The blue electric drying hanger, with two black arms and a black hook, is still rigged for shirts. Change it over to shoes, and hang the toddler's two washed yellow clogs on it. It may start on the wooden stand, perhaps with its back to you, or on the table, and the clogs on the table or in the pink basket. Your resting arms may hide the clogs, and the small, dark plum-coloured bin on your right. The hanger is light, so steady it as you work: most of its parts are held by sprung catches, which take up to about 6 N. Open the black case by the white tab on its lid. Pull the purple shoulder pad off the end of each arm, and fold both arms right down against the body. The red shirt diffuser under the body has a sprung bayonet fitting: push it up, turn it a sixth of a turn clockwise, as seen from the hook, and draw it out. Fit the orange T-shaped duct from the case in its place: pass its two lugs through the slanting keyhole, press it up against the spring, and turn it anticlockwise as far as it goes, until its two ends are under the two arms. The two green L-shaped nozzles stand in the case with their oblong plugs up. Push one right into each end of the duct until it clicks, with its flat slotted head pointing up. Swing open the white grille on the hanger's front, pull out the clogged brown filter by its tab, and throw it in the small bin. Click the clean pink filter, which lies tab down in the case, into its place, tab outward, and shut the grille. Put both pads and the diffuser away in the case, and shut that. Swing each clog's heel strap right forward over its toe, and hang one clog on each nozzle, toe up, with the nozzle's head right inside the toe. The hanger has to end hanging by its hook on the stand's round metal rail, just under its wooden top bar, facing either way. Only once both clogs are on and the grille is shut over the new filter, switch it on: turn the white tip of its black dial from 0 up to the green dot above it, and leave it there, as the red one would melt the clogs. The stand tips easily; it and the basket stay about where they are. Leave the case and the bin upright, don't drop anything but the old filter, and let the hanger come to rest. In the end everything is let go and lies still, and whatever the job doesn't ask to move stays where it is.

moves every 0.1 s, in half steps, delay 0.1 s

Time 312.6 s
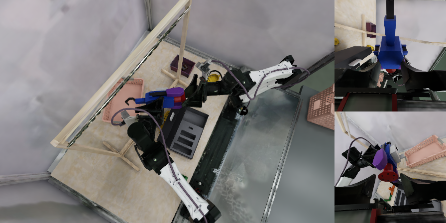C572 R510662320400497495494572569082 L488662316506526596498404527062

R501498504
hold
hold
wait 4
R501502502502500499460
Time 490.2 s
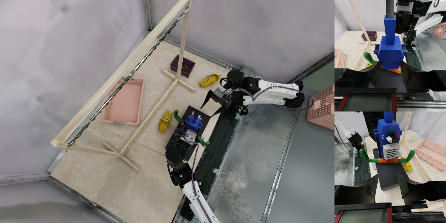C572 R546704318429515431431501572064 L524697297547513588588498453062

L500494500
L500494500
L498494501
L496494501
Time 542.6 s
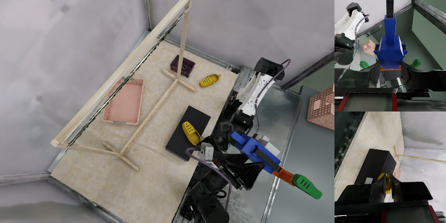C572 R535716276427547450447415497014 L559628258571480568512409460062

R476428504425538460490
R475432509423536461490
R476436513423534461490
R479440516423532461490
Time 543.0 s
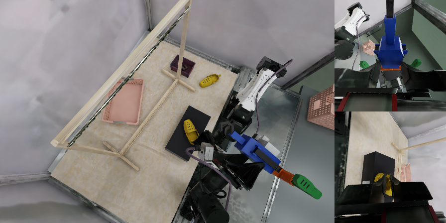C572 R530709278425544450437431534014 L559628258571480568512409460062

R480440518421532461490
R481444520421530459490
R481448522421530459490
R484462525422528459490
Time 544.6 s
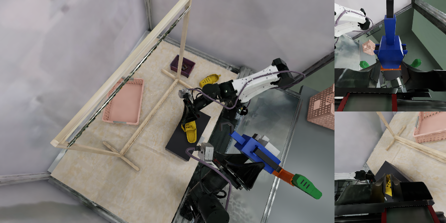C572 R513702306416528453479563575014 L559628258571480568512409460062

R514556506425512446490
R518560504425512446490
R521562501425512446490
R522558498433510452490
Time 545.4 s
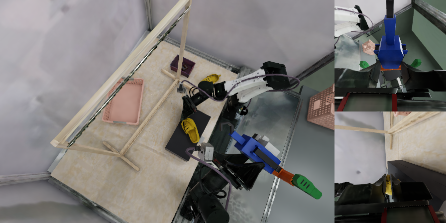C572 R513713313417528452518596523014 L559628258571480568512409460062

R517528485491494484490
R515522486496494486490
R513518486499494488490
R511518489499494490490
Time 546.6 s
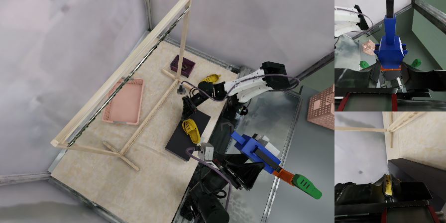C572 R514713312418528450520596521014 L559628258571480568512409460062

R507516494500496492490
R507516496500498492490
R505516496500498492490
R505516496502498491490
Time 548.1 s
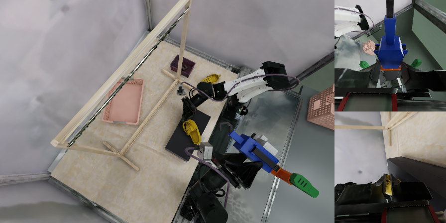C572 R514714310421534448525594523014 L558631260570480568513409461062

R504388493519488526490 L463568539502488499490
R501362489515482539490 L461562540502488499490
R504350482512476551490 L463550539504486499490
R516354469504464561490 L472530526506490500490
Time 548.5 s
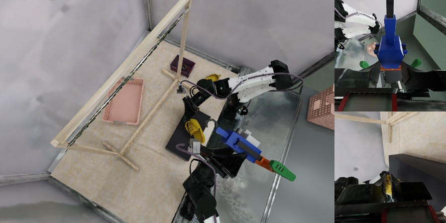C572 R516705309424535445520593532014 L553642266566481573513408464062

R526354460500456570490 L480518518509492502490
R532348450494448578490 L484506511509492502490
R533332445488442586490 L489500507507494502490
R536316442485440595490 L493496504506494500490
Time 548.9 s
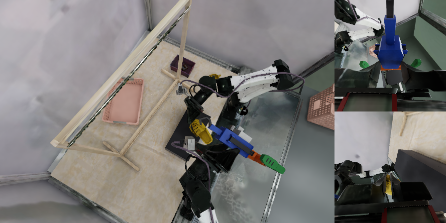C572 R521693302434521428495595532014 L551646269565481574515408463062

R539314444484438600490 L493496504504494501490
R545326446483440598490 L493498504504494499490
R551336451484442593490 L493498504
R549354460485450583490 L493498504
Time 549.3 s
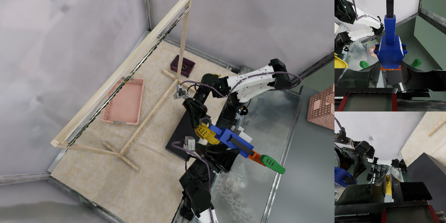C572 R524679294453499412461590520014 L551646269565481574515409463062

R548372470487458574490 L493498504
R539396483489472559490 L493498504
R531416492490482548490 L493500504
R522432498492492538490 L493498504
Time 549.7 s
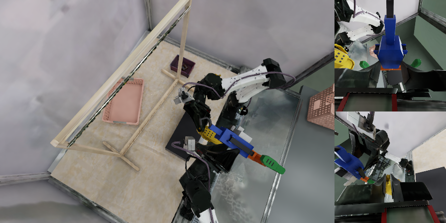C572 R529668288475486404439579504014 L551646269565480574515409462062

R513440503492498531490 L493498504
R507446504490502525490 L493496504
R504450505492504523490 L493496504
R500452506491506521490 L496494501502496499490
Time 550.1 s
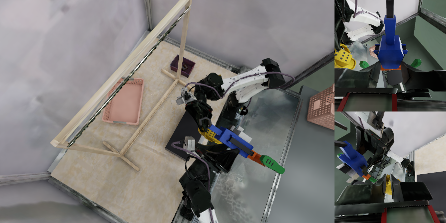C572 R531666288481485403434575501014 L550646269565480574515409462062

R498456509491508519490 L499492498502498499490
R498456509491508519490 L499492498
R498456507491508519490 L499492498
R498456507491508519490 L499492498
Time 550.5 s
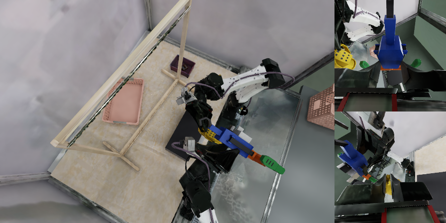C572 R531666288481484403434575501014 L550646269564480574515409462062

R498458507492508517490 L499492498
R498458507492508517490 L499492498
R498458507492508517490 L499492498
R498458507492508517490 L499492498
R498458507492508517490 L499492498
R498458507492508517490 L498494501
R498462507492508517490 L498494501
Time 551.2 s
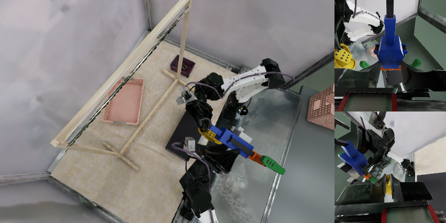C572 R532665288481483403432574500014 L551646269564480574516409461062

R499470504493506512490 L498494501
R499478504494506508490 L498494501
R499480504496504507490 L500494500
R499482504495504505490 L500494500
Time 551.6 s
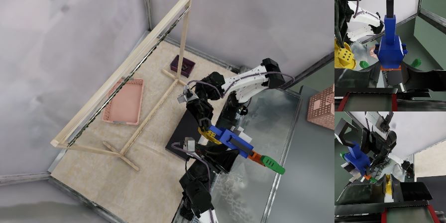C572 R532663288481482403430572500014 L550646269564480574515409462062

R499482502495504505490 L500494500
R499484502495504505490 L500494500
R497484503497506505490 L500494500
R497486503497506505490 L500494500
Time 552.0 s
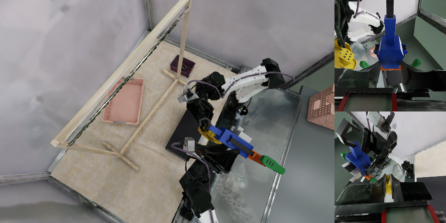C572 R532663288482481404430571499014 L550646269564480574515409462062

R497486503497506505490 L500494500
R497486503497506503490 L500496500
R497486503497506503490 L500496500
R497486503497506503490
R497486503497506503490
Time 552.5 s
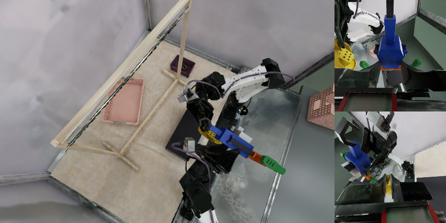C572 R532663288482481404430571499014 L550645269564479574516409461062

R497486505497506503490
R499486502497504503490
R501488502
R499492502
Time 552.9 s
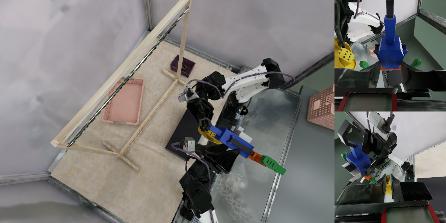C572 R532662288480480404430571500014 L550645269564479574516409461062

R501492502
R501492502
R501492502
R501492502
R501492502
R501492502
R501492502
R501494502
R501494502
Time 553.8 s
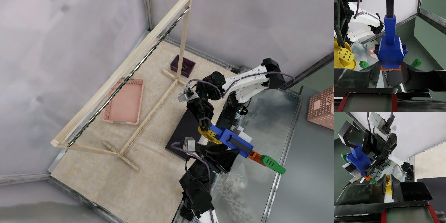C572 R531661288480480404429571500014 L550645269564479574515409461062

R501496502
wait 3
R504490499501502504490
R505482496
R511472493502504501490
R513468486504506499490
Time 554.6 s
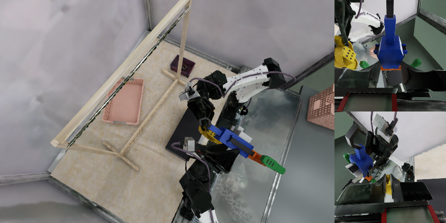C572 R532658288480479404427569500014 L550645269564479574515409461062

R518474481505506496490
R522482475508506492490
R525510470509504487490
R527536468508504483490
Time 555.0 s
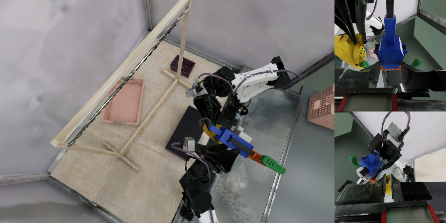C572 R536651287478479405425566503014 L550645269564479574515409462062

R532546466506502484490
R538552465506500484490 L501506502
R541554466504500484490 L499506502
R539550469505500486490 L499506502
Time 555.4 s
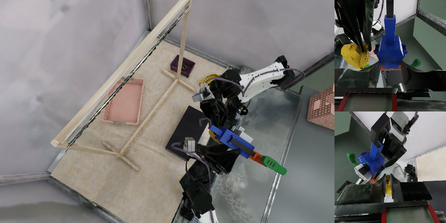C572 R543653282477480405426567504014 L550644269564479574514409461062

R525544477505500486490 L499506502
R521542480505500488490 L499506502
R518540481504500491490 L499506502
R521542480504498491490 L499508502
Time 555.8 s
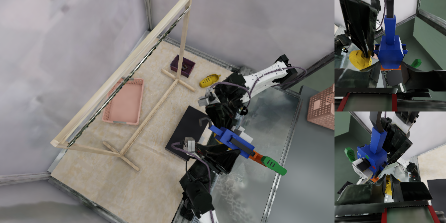C572 R547655279475481405427569505014 L550644269564479574515409461062

R518540483506498492490 L501506502
R515540486504498493490 L501506502
R515540488505496495490 L501506502
R519542487503496495490 L501506502
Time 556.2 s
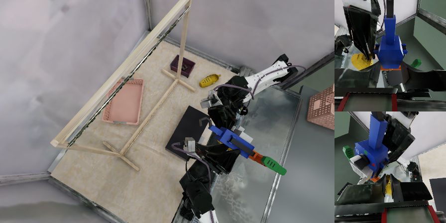C572 R549656278474481405429570506014 L550644269564479574516409461062

R517536487503496497490 L499506502
R513534488503496497490 L501506502
R510534491504496499490 L500504500
R508534492504496499490 L501504502
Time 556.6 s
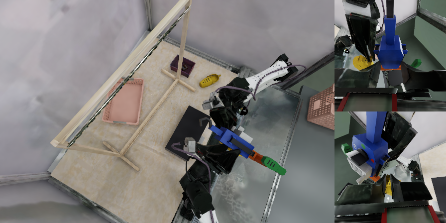C572 R551658277474481405429570505014 L550644269564479574517410460062

R508532492506494498490 L500504500
R506530492504494499490 L500504500495502497490
R506528492504494499490 L500504500495502497490
R506526492506494498490 L500504500495502497490
R506526492506494498490 L500504500495502497490
R506526492506494498490
R506526492506494498490
R506526492506494498490
R506526492506494498490
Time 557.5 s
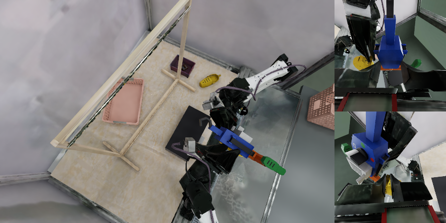C572 R551658277474481406429570505014 L550645269564479574517410460062

R504526493505494496490
R504526493505494496490
R503522495505494496490
R503518495503494497490
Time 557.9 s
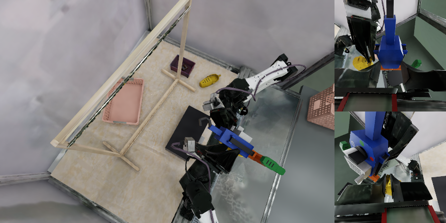C572 R552659277474481405429570506014 L550645269564479574516409461062

R503518495503496497490
R501518496503496497490
R501516496503496497490
R501516496503496497490
R501516496503496497490
R501516496503496497490
R501516496503496495490
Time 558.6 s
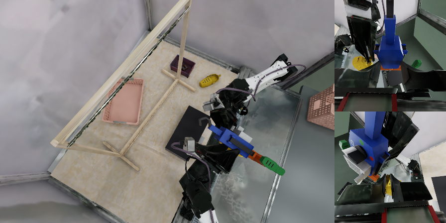C572 R552660276475481405429570505014 L550645269564480574515409462062

R501516496503496495490
R501514496503496495490
R499514496
R499512496
R499512498
R501512498
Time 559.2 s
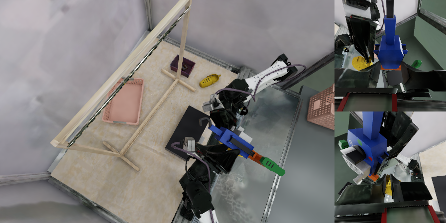C572 R552660276475482405429570505014 L550645269564480574515409462062

R501510498
R501510498
R501510498
R501510498
R499510498
R499510498
R499510498
R499508498
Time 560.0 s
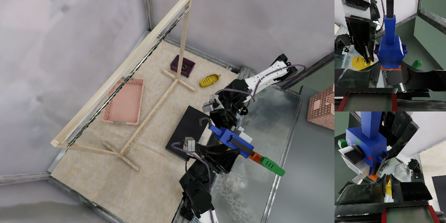C572 R552661276476482405429570505014 L550645269564480574515409462062

R500506500
R500506500
R500506500
R500506500
R499506498
R499506498
R500506500
R500506500
R500506500
R500506500501498498521
R500506500501498498521
R500504500499500498520
R498504499
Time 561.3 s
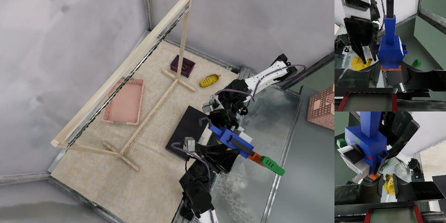C572 R552661276476483404429570505032 L550645269564480574515409462062

R498504499
hold
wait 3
R501504512
R504508524500500500500
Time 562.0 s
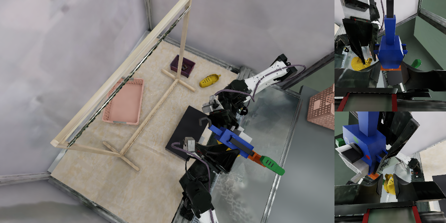C572 R552662276476483404429571505033 L550645269564480574515409462062

R510512551501500498500
R518512574501500498500
R517512585502508483540
R514508583500516469540
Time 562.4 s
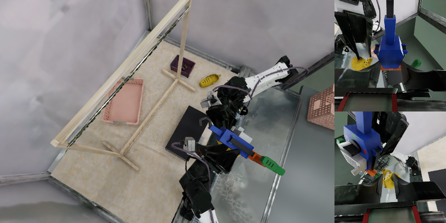C572 R552665283472484405432573508039 L550645269565480574516409462062

R499506579497530451532 L498494501505496503490
R480512578495544435505 L497490503510492508490
R464536580492556419500 L493488506517484518490
R451550588490564409500 L491486511524478527490
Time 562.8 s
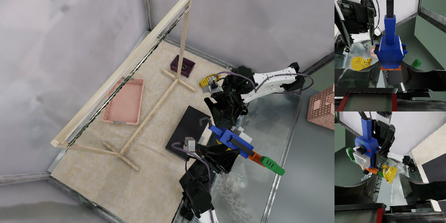C572 R551665297452490413451585518075 L550646269564480574519410460062

R447562602488574404500 L483482515533470539490
R450572613486580402500 L480476518542464547490
R456586622483584401500 L478474518546460554490
R466596627481586399500 L478476518546458556490
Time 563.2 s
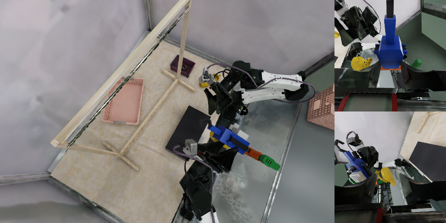C572 R543673311426510434493597522075 L548646271559480578536420453062

R479600634480586402500 L476476517545458560490
R490598638478586404500 L475476513546458562490
R502602643476586405500 L474474509543460567490
R514602643473586408500 L472470505542460571490
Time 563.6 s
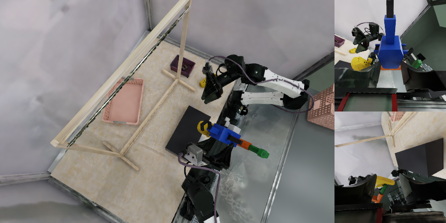C572 R537689335416547472549587501075 L543646276547480586566443451062

R531598645471586410500 L471466502541462574490
R544594646471586415500 L473462499542462578490
R560592645469586415500 L474462495540464580490
R574590642468586420500 L475460490539464581490
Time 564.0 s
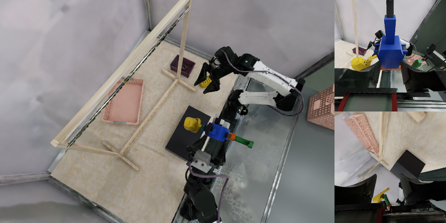C572 R540706359438578496573556461075 L537647279536483592587471461062

R591588635466586422500 L475454484537466583490
R604588625465584425500 L474448480536468588490
R606576602467574432500 L475442476535470590490
R601562580472564441500 L474440474533470592490
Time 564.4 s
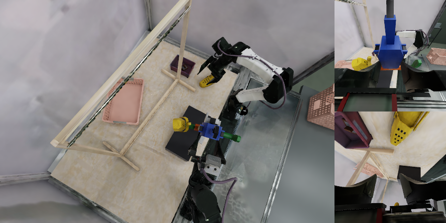C572 R552721381470595500562519424075 L531648279524487596597502476062

R580538549478546456500 L478438471533472592490
R562520529485532469500 L479436470532474593490
R542502509490520480500 L480430466530476595490
R527494501492512488500 L482422464529478598490
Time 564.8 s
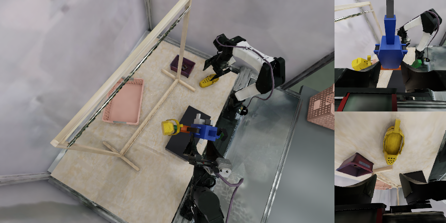C572 R560728388485599497550505413075 L525649278515492599594532488062

R519488495494508491500 L483418459525480599490
R515488496494506493500 L486414456523482601490
R515488496494506493500 L490414457523484599490
R515488494494504493500 L493414458522484598490
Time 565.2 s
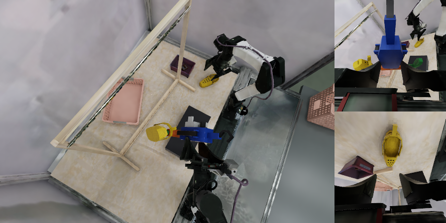C572 R561729388487599497548503412075 L519648275505497600578563498062

R515488494494504493500 L496416462522488589490
R513486494494504493500 L499414465522492581490
R513486494495504495500 L504412468523496568490
R513486494495504495500 L511410472526500557490
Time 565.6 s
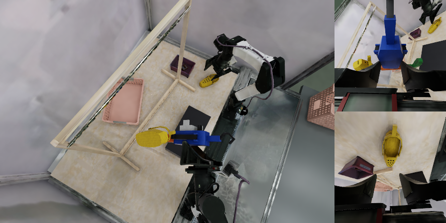C572 R561729388487599497548503412075 L515648272496502600552585501062

R513488494495504495500 L518410476527506545490
R513488494495504495500 L523410479528508536490
R513488494495504495500 L526412482529512529490
R513488494495504495500 L529412484528512526490
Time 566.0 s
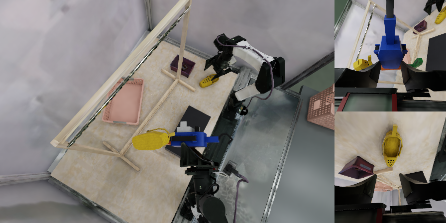C572 R561729388487599497548503412075 L513648271493502600545589501062

R512490492493504496500 L527416486527514524490
R509492489493502498500 L528418490527516524490
R508496490495500497500 L528418490529516523490
R506498490 L530416490529516523490
